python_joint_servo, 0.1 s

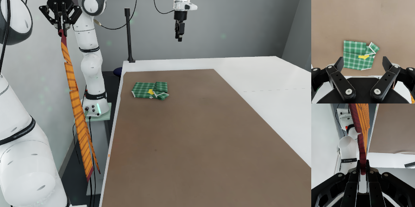R joints 28 -10 51 -77 -4 39 -20, 43 -95 480, 4 -55 -84, 100 8 0, 12. L joints -1 -5 -2 -95 -1 89 0, 526 411 342, -4 -1 -100, 1 -100 1, 88. Camera 297 -800 595, 7 87 -49, 100 -8 0
right.servo_j([0.483, -0.174, 0.883, -1.336, -0.078, 0.673, -0.357])
right.gripper.move(0.012)
left.servo_j([-0.021, -0.083, -0.034, -1.654, -0.014, 1.551, 0.001])
left.gripper.move(0.088)

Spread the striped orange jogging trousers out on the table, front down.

right.servo_j([0.483, -0.162, 0.890, -1.325, -0.080, 0.668, -0.349])
right.gripper.move(0.000)
